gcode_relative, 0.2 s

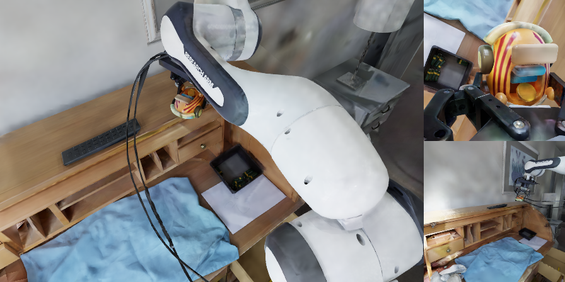R 682 -114 690, 23 11 -97, 87 42 26, 78. Camera 170 206 1171, 54 -41 -74, -61 -80 0

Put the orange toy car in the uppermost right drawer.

G91 G1 X0.0 Y-0.1 Z0.4 A0.0 B0.0 C0.0 S37.8
